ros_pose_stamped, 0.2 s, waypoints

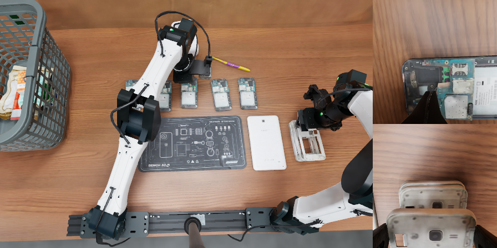R 292 -383 58, 6 1 -100, 3 -100 -1, 69. L 491 12 31, 1 -23 -97, -100 7 -3, 0. Camera 63 32 783, 32 -1 -95, -3 -100 0
right_pose: {position: {x: 0.2915, y: -0.3833, z: 0.0577}, orientation: {x: -0.999, y: -0.013, z: -0.031, w: 0.004}}
right_gripper: {position: 0.0690}
left_pose: {position: {x: 0.4906, y: 0.0118, z: 0.0313}, orientation: {x: 0.677, y: -0.727, z: 0.090, w: 0.074}}
left_gripper: {position: 0.0000}

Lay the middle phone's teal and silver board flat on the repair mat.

right_pose: {position: {x: 0.2944, y: -0.3824, z: 0.0596}, orientation: {x: -0.999, y: -0.013, z: -0.040, w: 0.008}}
right_gripper: {position: 0.0582}
left_pose: {position: {x: 0.4910, y: 0.0159, z: 0.0402}, orientation: {x: 0.677, y: -0.725, z: 0.097, w: 0.079}}
